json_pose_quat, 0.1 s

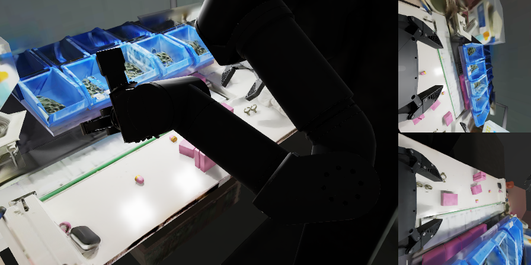R 296 -113 60, 4 70 -71, 100 -6 -1, 108. L 264 333 211, 78 -21 -59, -27 -96 0, 108. Camera -351 632 692, 57 -53 -62, -69 -73 -1
{"right": {"position": [0.296, -0.113, 0.060], "rotation": [0.263, -0.673, -0.634, -0.274], "gripper": 0.108}, "left": {"position": [0.264, 0.333, 0.211], "rotation": [0.059, 0.883, -0.122, 0.450], "gripper": 0.108}}

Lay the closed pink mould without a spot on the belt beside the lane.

{"right": {"position": [0.296, -0.111, 0.060], "rotation": [0.263, -0.673, -0.634, -0.276], "gripper": 0.106}}
